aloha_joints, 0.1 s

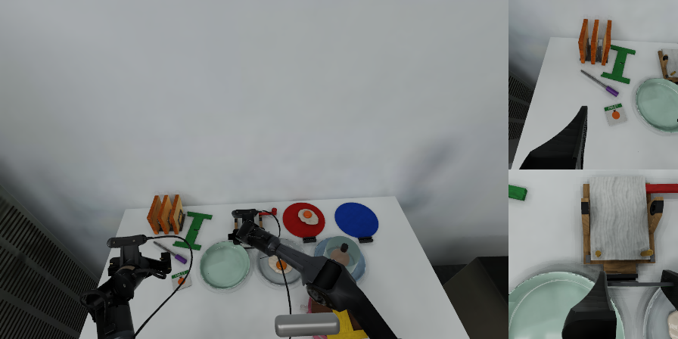R joints 48 142 -126 -24 61 56, 433 73 66, 45 0 -89, 0 -100 0, 61. L joints 26 53 -48 -23 47 31, 266 352 263, 71 4 -71, 5 -100 -1, 99. Camera -101 59 959, 70 -2 -71, -5 -100 -2
[0.448, 0.925, -0.836, -0.407, 0.823, 0.540, 0.99, 0.831, 2.475, -2.201, -0.424, 1.068, 0.986, 0.61]

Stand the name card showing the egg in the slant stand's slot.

[0.448, 0.925, -0.836, -0.407, 0.823, 0.540, 0.99, 0.834, 2.476, -2.168, -0.452, 1.024, 1.000, 0.20]
